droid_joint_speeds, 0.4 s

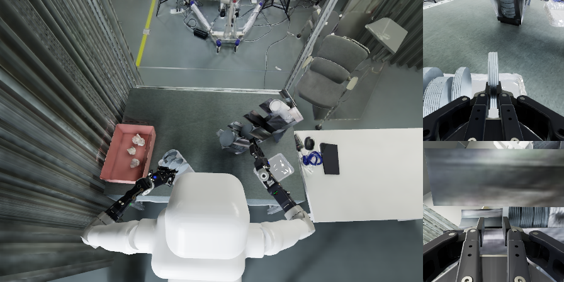R joints -11 -41 36 -91 -7 -6 -17, 487 -264 210, 96 28 2, 18 -58 -79, 28. L joints 1 44 -32 -103 -55 -17 -15, 345 163 108, 54 -68 -50, -78 -63 1, 11. Camera -15 -25 1223, 44 -1 -90, 1 -100 2

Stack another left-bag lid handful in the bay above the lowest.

[0.18, -0.13, -0.03, -0.23, -0.03, -0.05, -0.05, 0.68, -0.18, 0.10, 0.11, -0.23, 0.58, -0.07, -0.36, 1.00]
